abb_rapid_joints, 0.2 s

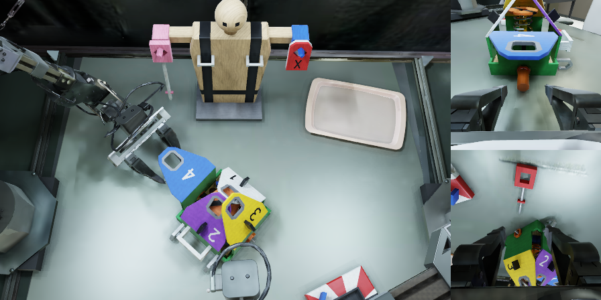R joints 27 37 -30 -19 95 111, -166 -9 123, 38 -3 -92, -11 99 -8, 49. L joints 54 27 41 -77 72 156, 111 139 37, -62 -70 -35, -75 66 2, 53. Camera -176 27 808, 40 0 -92, 2 -100 0
T_ROB_R: MoveAbsJ [27.2,36.7,-30.3,-19.2,95.2,111.5], vmax, fine, tool0;
T_ROB_R: g_MoveTo 49.5;
T_ROB_L: MoveAbsJ [54.4,27.2,41.2,-77.3,72.0,155.8], vmax, fine, tool0;
T_ROB_L: g_MoveTo 52.9;

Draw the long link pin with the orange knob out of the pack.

T_ROB_R: MoveAbsJ [24.8,32.9,-31.0,-18.0,95.8,103.6], vmax, fine, tool0;
T_ROB_R: g_MoveTo 50.1;
T_ROB_L: MoveAbsJ [53.2,27.7,41.1,-78.3,71.4,156.2], vmax, fine, tool0;
T_ROB_L: g_MoveTo 54.3;
